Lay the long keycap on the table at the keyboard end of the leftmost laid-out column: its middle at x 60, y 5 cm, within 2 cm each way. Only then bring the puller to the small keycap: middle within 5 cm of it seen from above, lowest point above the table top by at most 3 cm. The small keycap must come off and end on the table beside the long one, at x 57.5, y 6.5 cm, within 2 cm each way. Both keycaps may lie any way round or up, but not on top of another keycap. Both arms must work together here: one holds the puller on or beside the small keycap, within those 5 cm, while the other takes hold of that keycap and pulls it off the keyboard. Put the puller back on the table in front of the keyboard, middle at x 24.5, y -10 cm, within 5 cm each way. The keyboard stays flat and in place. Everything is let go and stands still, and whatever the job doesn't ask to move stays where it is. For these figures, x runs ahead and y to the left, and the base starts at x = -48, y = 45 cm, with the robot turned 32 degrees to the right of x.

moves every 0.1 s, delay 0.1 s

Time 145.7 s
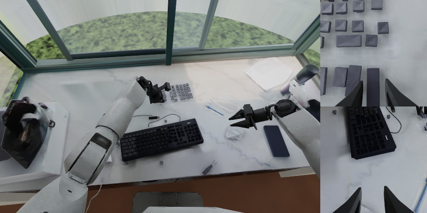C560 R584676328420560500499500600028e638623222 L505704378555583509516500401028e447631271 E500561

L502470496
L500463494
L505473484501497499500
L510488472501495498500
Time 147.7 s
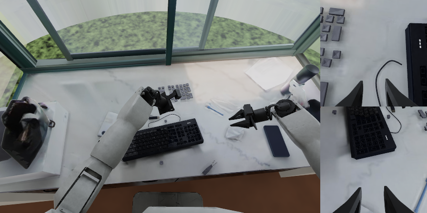C560 R584676328420560500499500600028e638623222 L517690356558580516526500403028e439642249 E500561

Le487495504
Le475489511
L496499499e467484515
L492495506e467481519
L494496505e467480520
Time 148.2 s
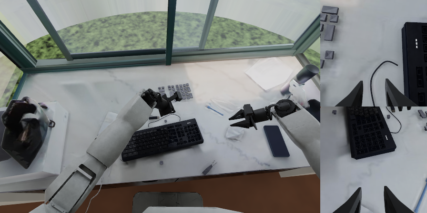C560 R584676328420560500499500600028e638623222 L518691355558580515526499403028e434639252 E500561

hold
L499503496
L502504494
L502504494
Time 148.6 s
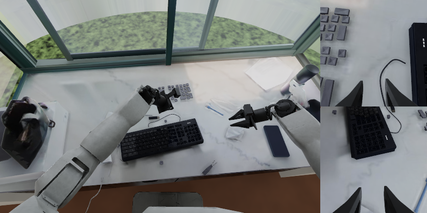C560 R584676328420560500499500600028e638623222 L516689357558580517526501404028e428636256 E500561

hold
L498499501
L499497503
L501498501
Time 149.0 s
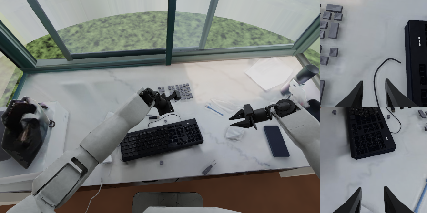C560 R584676328420560500499500600028e638623222 L516691356558580516526500404028e427635256 E500561

hold
L501501498
hold
hold
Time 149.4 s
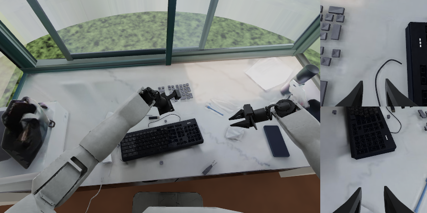C560 R584676328420560500499500600028e638623222 L517690356558580516526500404028e426635256 E500561

hold
L502499499e500500499
L507499497502500499500e500500498
L515499494503499498500e499500497
L524498489504500497500e499500496
L529499485505500496500e499501495
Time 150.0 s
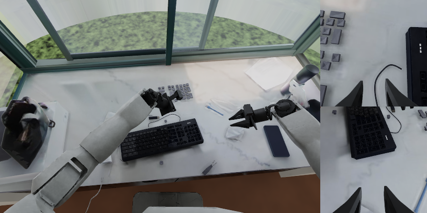C560 R584676328420560500499500600028e638623222 L520690355559579519528503404028e426635256 E500561

L533498481506499495500e498501494
L536498475506498495500e497501493
L538499470505498495500e497502492
L539498466504498494500e498502492
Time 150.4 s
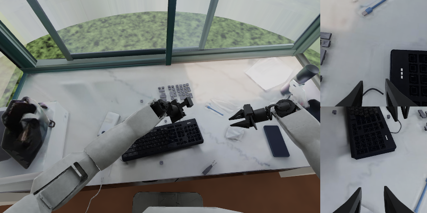C560 R584676328420560500499500600028e638623222 L534690347563573528531509405028e425636254 E500561

L538497462504496493500e497502491
L535497458503495493500e495501491
L531500452501495494500e495501490
L527500451500494495500e495501490
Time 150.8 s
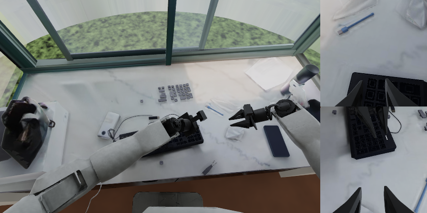C560 R584676328420560500499500600028e638623222 L549690331567565536539511408028e424637250 E500561

L523500449499493496500e495501491
L518500447498493496500e495500491
L513502448497493497500e494500491
L507503450497492499500e495500491
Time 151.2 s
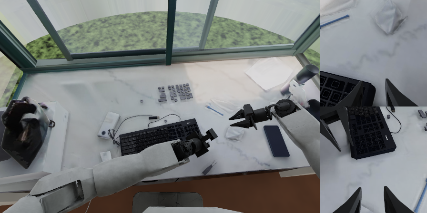C560 R584676328420560500499500600028e638623222 L558692307566563542550506414028e422637246 E500561

L503503451496493500500e495500492
L501502453495494500500e495500492
L498502459496494501500e496499494
L497502465496495502500e497499495
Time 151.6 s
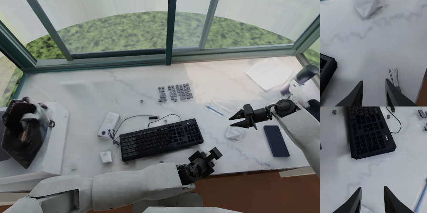C560 R584676328420560500499500600028e638623222 L558695288560566545559502419028e420638243 E500561

L497501471497496501500e497499496
L497500479498497501500e497499497
L497499489e498499498
L499498496e499499499
